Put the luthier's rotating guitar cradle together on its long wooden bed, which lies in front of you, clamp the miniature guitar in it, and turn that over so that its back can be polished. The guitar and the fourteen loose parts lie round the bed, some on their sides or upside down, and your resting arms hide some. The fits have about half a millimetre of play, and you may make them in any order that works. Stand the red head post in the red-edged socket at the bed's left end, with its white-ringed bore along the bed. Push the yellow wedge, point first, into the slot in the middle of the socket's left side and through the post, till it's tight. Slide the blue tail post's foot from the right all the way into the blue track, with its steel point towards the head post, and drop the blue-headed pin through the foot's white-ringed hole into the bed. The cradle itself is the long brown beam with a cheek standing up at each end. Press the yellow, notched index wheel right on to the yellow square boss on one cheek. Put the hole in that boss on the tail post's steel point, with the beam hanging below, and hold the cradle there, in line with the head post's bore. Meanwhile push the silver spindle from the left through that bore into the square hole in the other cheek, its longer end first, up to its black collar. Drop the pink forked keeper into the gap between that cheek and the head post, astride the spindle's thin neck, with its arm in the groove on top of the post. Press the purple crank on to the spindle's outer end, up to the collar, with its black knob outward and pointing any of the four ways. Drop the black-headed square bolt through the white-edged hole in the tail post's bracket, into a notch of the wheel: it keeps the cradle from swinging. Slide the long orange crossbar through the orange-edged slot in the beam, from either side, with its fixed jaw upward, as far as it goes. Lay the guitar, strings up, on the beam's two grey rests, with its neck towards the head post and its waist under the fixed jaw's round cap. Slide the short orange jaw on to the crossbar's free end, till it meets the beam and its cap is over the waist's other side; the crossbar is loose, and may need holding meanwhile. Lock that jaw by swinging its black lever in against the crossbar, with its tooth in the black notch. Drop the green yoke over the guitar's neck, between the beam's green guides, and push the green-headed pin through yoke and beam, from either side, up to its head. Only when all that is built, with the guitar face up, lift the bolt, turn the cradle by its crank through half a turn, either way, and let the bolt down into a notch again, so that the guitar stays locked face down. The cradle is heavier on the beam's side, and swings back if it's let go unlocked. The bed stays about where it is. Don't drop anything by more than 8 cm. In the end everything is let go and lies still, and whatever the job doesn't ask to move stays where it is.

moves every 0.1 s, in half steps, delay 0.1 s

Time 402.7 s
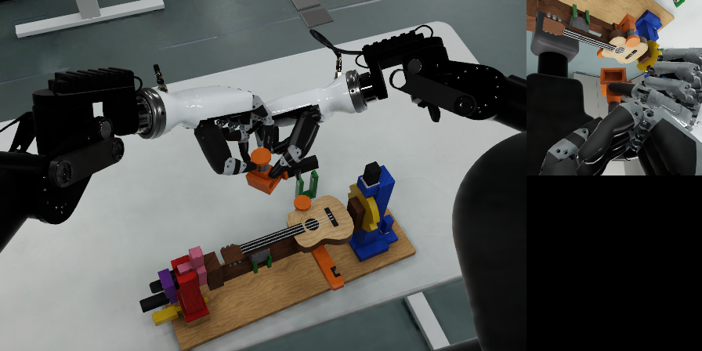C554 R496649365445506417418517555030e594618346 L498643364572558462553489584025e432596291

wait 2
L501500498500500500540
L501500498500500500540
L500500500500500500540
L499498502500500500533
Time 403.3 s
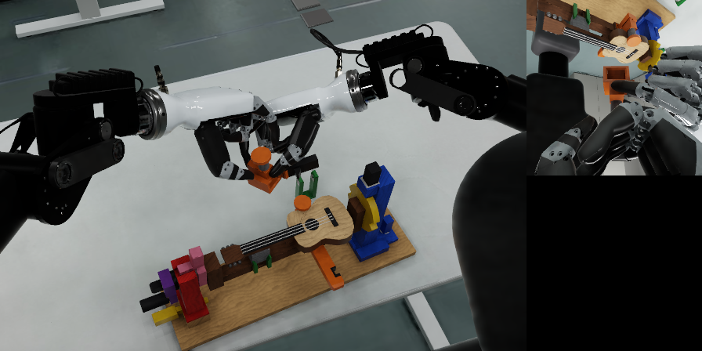C554 R496650366445507417419517556030e594618346 L498643363572558462554489584056e432596291

L499500502500500500523
L499500502500500500509
hold
hold
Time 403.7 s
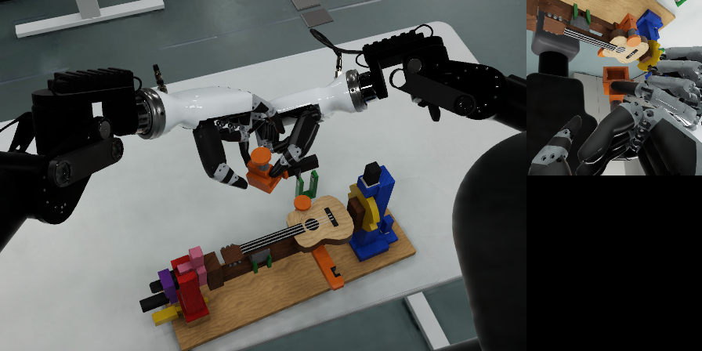C554 R496650366445507417419517555030e594618346 L498643363572558462553489584082e432596291

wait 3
L489496503
L478492503498496499500
L473490506499494497500
L470488507499494497500
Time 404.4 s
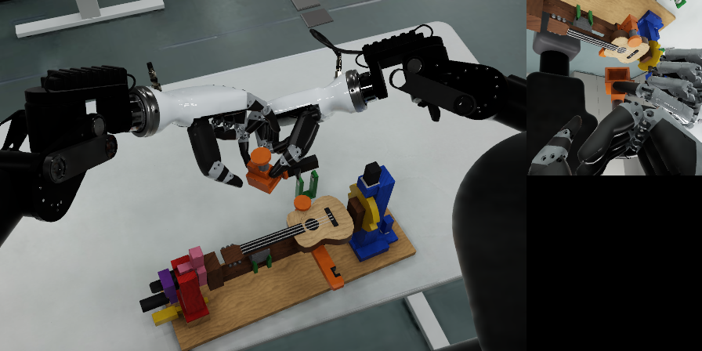C554 R496649366445507417419517555030e594618346 L495642364573557462552489584082e431596290

L470496503501490498500
L469504499501488496500
L468506494501486496500e474518469
L466508495501486496500e475520467
